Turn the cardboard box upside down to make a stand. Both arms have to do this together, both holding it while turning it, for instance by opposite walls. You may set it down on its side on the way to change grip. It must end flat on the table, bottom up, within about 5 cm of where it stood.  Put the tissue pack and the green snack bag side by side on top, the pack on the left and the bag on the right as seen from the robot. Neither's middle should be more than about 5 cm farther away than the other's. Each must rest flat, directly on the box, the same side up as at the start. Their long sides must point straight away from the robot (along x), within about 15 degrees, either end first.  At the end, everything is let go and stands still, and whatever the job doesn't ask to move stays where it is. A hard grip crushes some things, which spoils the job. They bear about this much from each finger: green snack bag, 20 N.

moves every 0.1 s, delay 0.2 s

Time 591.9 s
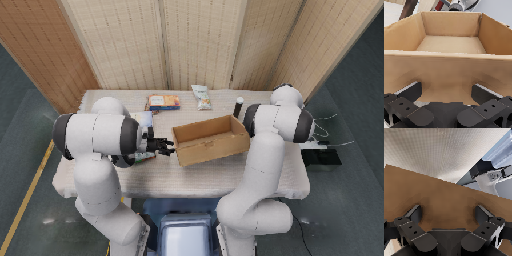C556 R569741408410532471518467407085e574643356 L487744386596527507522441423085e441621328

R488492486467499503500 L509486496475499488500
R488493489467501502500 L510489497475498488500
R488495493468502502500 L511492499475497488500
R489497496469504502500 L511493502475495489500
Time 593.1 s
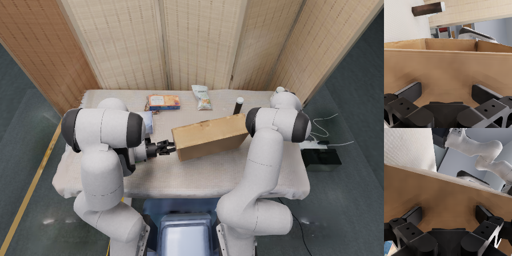C556 R569739405404504471508409460085e579655362 L488740385598503522506401488085e442625335

R489496495471511498500 L507489498475491492500
R489496495471511497500 L506488498474491493500
R489495495471511496500 L506486498474491494500
R489495495472511494500 L505484498474491495500
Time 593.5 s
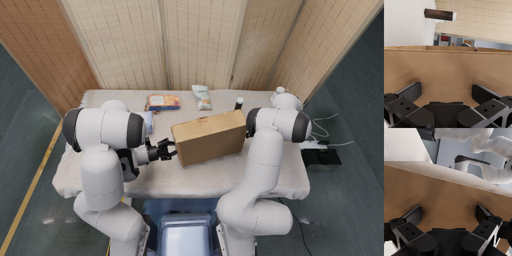C556 R569739405402500480503401485085e579655362 L489742385595502532498401513085e443625335

R488494496472511492500 L505483497474491496500
R488493496472511491500 L505482497474491496500
R488492496472511490500 L506481496474492496500
R487493496473511490500 L507483496473493496500
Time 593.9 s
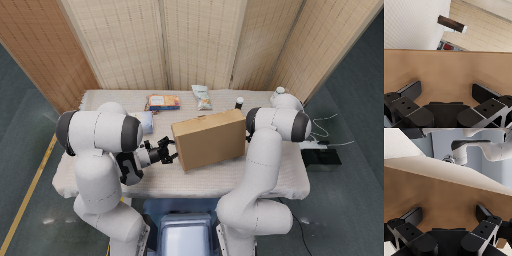C556 R570740405401501489498401511085e578653362 L489743385591508540492408538085e441622329

R487496496473510490500 L508485496473493496500
R486498496473510490500 L508487497473494496500
R486500496472509489500 L508488497474494496500
R486502496472509489500 L508489498474495496500
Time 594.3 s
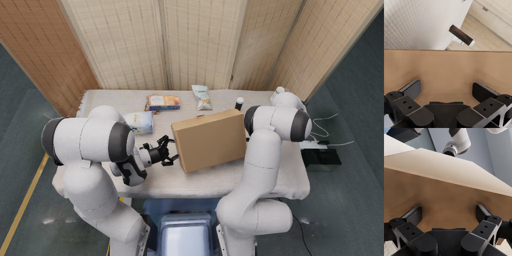C556 R571740406401509496490407536085e575648359 L488743385587518545485422561085e438617321

R486502496472508489500 L509490499474496496500
R486503496473507489500 L509491500473497496500
R486504495472507490500 L509493501473497496500
R487506494472506490500 L509496502473499496500
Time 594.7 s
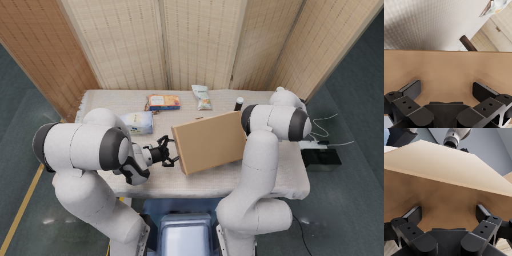C556 R571743407402521499483421559085e571645357 L488745384585528544479442578085e436615315

R487507492472505490500 L509498502473501496500
R487511491471503490500 L509502502473503496500
R487515489471502490500 L508507503473503496500
R488518489470500491500 L508514504473504495500
